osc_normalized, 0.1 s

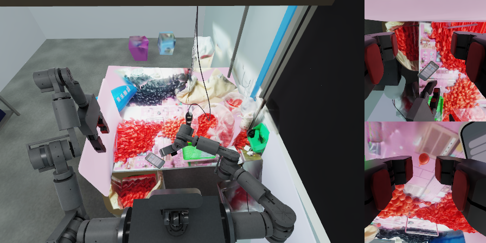R 563 51 27, 39 18 -90, -40 92 1, 53. L 463 409 363, 0 3 -100, 100 2 0, 106. Camera -106 -6 1230, 62 -4 -78, -4 -100 1

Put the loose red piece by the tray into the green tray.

[0.005, -0.002, -0.008, 0.000, 0.000, 0.000, -0.19, 0.000, 0.000, 0.000, 0.000, 0.000, 0.000, -1.00]
